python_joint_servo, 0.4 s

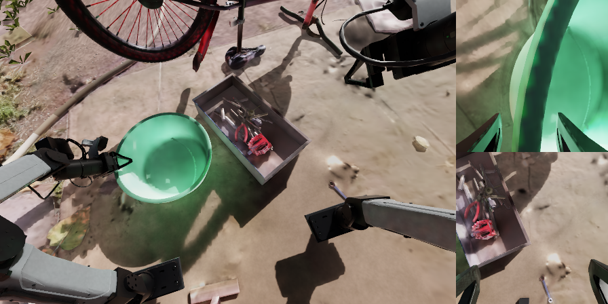R joints -12 76 99 -85 -6 -11, 271 -351 420, 48 1 -88, 1 -100 0, 98. L joints 19 120 77 -40 32 18, 405 353 115, 27 -48 -84, -10 -88 47, 50. Camera 84 -10 687, 38 -4 -92, -29 -95 -7
right.servo_j([-0.217, 1.334, 1.730, -1.479, -0.111, -0.199])
right.gripper.move(0.098)
left.servo_j([0.327, 2.095, 1.336, -0.692, 0.566, 0.322])
left.gripper.move(0.050)

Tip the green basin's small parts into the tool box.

left.servo_j([0.310, 1.878, 1.424, -0.887, 0.561, 0.307])
left.gripper.move(0.097)
